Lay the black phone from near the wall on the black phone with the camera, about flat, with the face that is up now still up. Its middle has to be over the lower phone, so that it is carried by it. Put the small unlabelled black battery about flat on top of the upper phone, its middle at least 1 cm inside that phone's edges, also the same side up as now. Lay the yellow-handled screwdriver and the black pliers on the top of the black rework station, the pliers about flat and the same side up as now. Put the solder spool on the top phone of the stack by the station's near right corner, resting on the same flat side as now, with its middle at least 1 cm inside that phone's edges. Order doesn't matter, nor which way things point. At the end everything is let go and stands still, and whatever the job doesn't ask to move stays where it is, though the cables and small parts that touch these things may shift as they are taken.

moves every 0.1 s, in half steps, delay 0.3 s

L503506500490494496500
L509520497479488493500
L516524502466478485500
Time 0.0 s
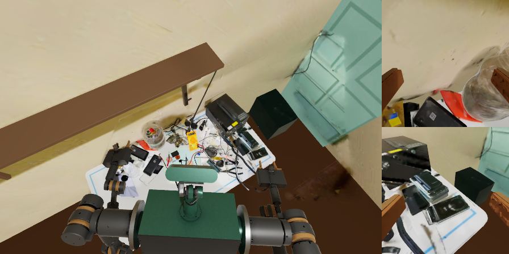C564 R609798335506536593600500494072e599781191 L395790363504536593595470507072e400796226

L518530502455470479500
L525526506451466475500
L527528505447464476500
L527526508447462476500
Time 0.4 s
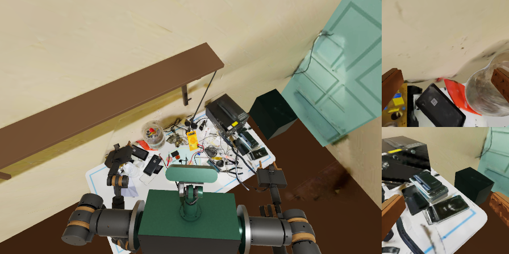C564 R609798335506536593600500494072e599781191 L395795362495554584591467527072e412797238

L525528509447462476500
L524530505445464475500
L521528505445464475500
L524556505452468479500
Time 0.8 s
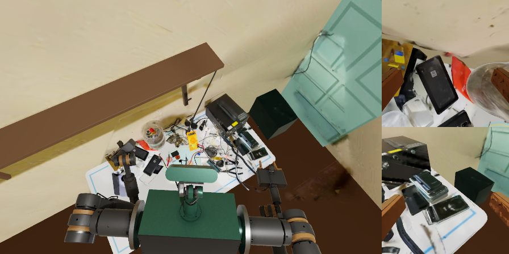C564 R609798335506536593600500494072e599781191 L399802362487584553571471564072e430792269

L527582505461474482500
L521586496468482487500
L514574497476488490500
L510558496486494494500
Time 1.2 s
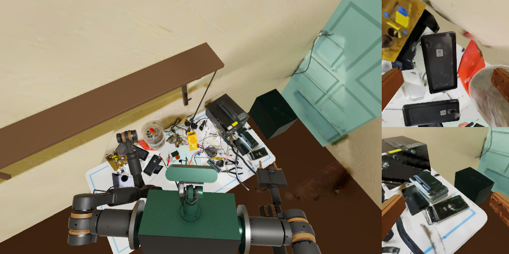C564 R609798335506536593600500494072e599781191 L403813363494599516547489588072e435782291

L507542496494498497500
L509536495
L507534493
L507520493
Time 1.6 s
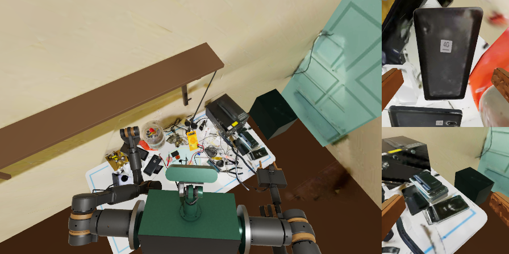C564 R609798335506536593600500494072e599781191 L405827363499600502538498592072e434781295

L507508493
L506504494
L506504494
L507504496
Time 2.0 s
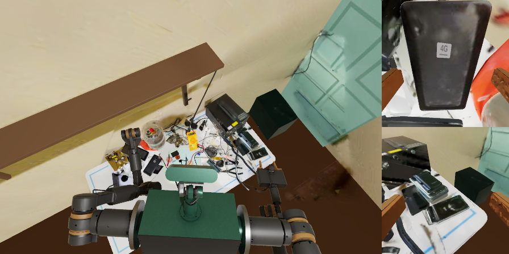C564 R609798335506536593600500494072e599781191 L405831364499600502538498592072e433782293

L504504496
hold
hold
hold
hold
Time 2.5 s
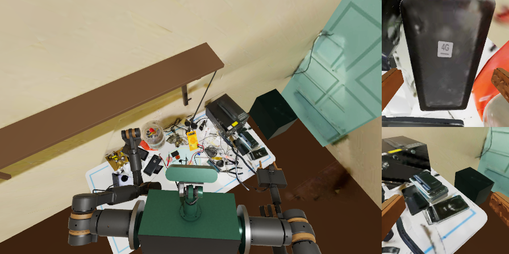C564 R609798335506536593600500494072e599781191 L405831363499600502538499592072e433782293

L503508497500504500500
L503514494499508501500
L501510496
L501512499
L501516499
L500516497
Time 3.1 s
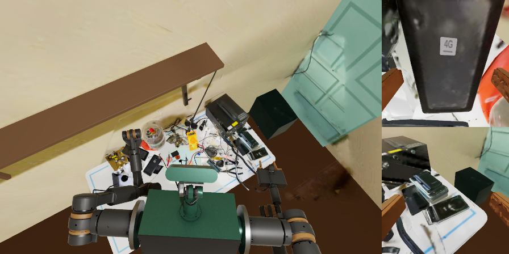C564 R609798335506536593600500494072e599781191 L406833362499600501541500591072e433783292

L500514497
L500514500
L500514500
L499506499
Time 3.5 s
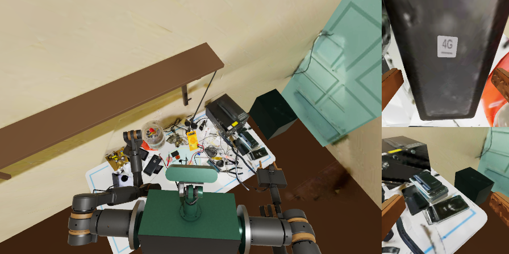C564 R609798335506536593600500494072e599781191 L406836362499600501542500591072e433783291

hold
hold
hold
L500500500500502500482
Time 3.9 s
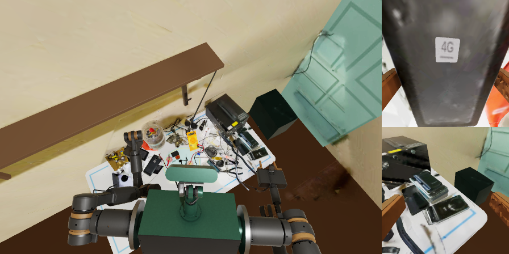C564 R609798335506536593600500494072e599781191 L406838362499600501542500591072e432784291

L500500500500502500482
L500500500500500500489
L501500499500500500489
L500500500500500500489
L500480497
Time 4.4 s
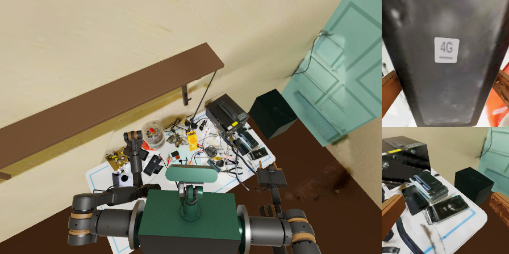C564 R609798335506536593600500494072e599781191 L406838362499600501542500591067e432784291

L500456494
L499424484
L503398475
L519414471500522497490
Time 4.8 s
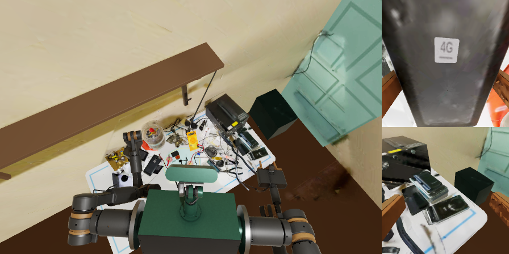C564 R609798335506536593600500494072e599781191 L406836361499600500542500591067e433784291

L532438470497544497490
L537464470496560499490
L542482471494570497490
L543494470493572498490
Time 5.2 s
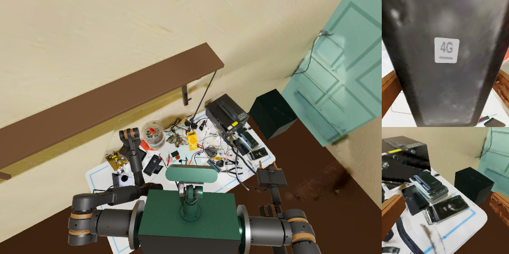C564 R609798335506536593600500494072e599781191 L408818355500600499553501585067e436782292

L542500471493572498490
L543508473493572498490
L540512475493572498490
L540520478493572498490
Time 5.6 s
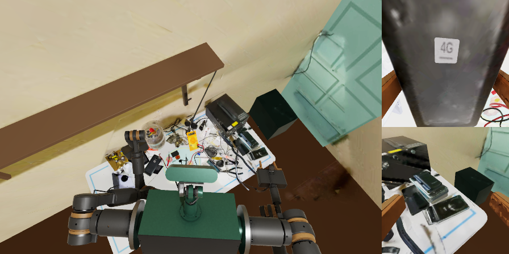C564 R609798335506536593600500494072e599781191 L418814349500600495588503547067e434784290

L539526482493572498490
L533530485493572498490
L526530486493570498490
L520548489496546499490
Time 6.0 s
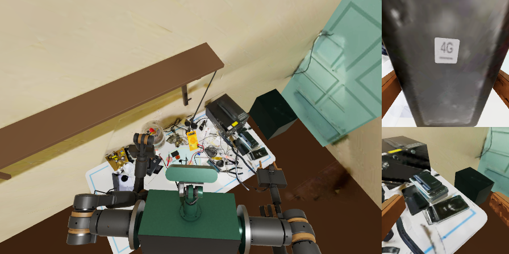C564 R609798335506536593600500494072e599781191 L427817344497600491600503493067e430788287

L517564492497522500490
L509556492499508501490
L501544496
L499532499
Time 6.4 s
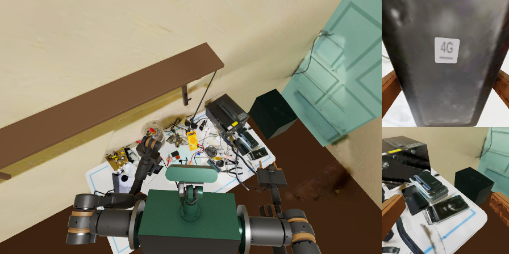C564 R609798335506536593600500494072e599781191 L432826342493599489589501453067e424791284

L499524499
L500520500
L500520500
L500512500
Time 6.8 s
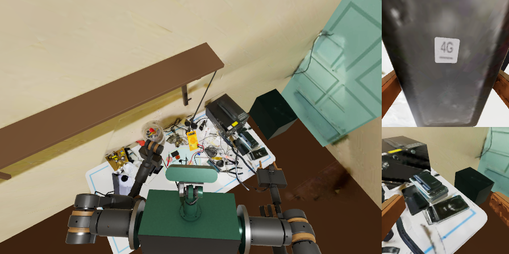C564 R609798335506536593600500494072e599781191 L433834342493599489587501451067e422793280

hold
hold
hold
L500500500500500500514
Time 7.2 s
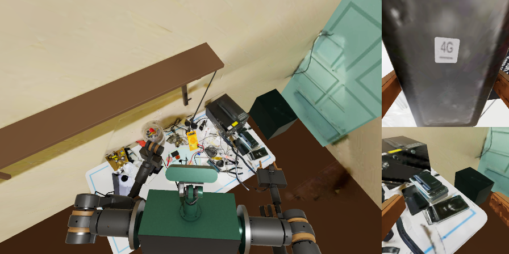C564 R609798335506536593600500494072e599781191 L433837342492599489587501451067e421794279

L501500499500500500506
hold
hold
hold
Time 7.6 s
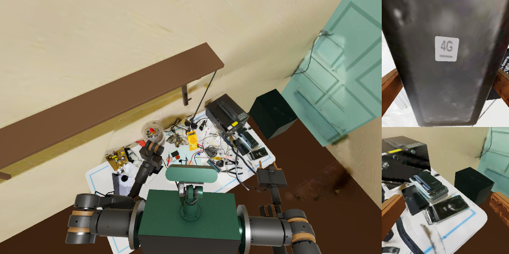C564 R609798335506536593600500494072e599781191 L433837342492599489587501451070e421794279

hold
L500486500
L499474501
L500470500
L501468501
L501456501500492500500
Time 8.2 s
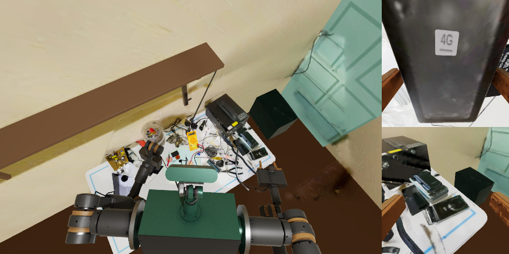C564 R609798335506536593600500494072e599781191 L433836341492599488587501451072e422794280

L501446501501482501500
L510418507504472501500
L514396509503466500500
L524420516506450500500
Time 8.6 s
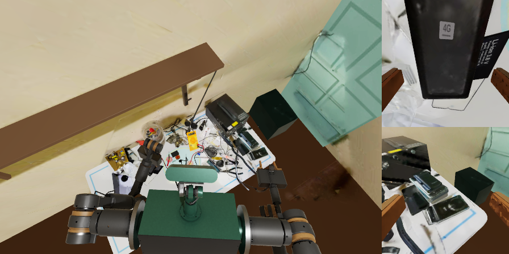C564 R609798335506536593600500494072e599781191 L433828341492599488589501455072e425792283

L531454518506436503500
L531478512503434503500
L529486513504432501500
L531492512504432501500
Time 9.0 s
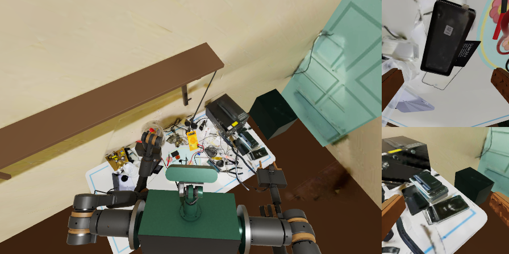C564 R609798335506536593600500494072e599781191 L436811343495599489599504487072e435785288

L532494513504432501500
L535496513503430503500
L536498515503432503500
L536498515504432501500
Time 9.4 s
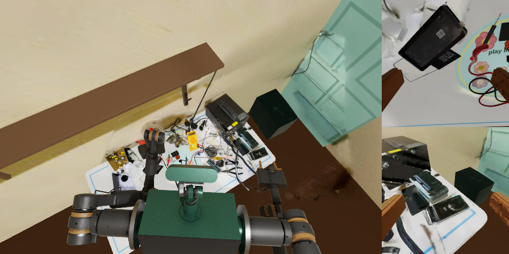C564 R609798335506536593600500494072e599781191 L442809346499600490592505539072e446778288

L536498515504432501500
L536500515503432503500e524478493
L536500515503432503500e516486496
L534502515504432504500
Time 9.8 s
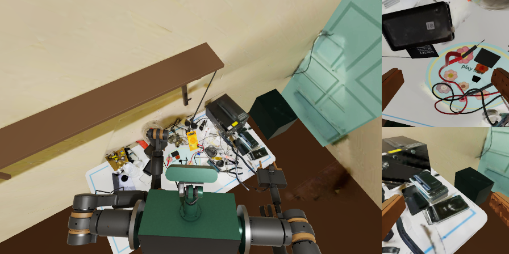C564 R609798335506536593600500494072e599781191 L449808349501600493558505581072e456771285

Re500500500 L521502507501462501500e506496497
L520502506501462501500
Re500500500 L510502507503470503500e494506500
L518504505503464500500e497504500
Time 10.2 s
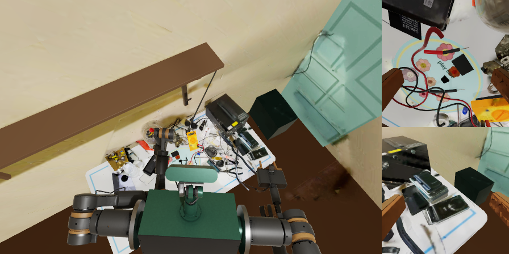C564 R609798335506536593600500494072e599781191 L456808353502600497514503599072e461767284

Re500500500 L507504507501470501500e493508501
L517504506501462501500
Re500500500 L510502507503468503500e496504501
L524512508501472501500e493508501
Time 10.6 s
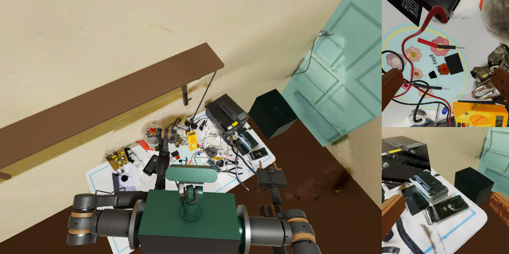C564 R609798335506536593600500494072e599781191 L459809354501600499487501599072e460768284

L531528518503456503500
L538556516501474501500
L536578515
L524570508e467530509
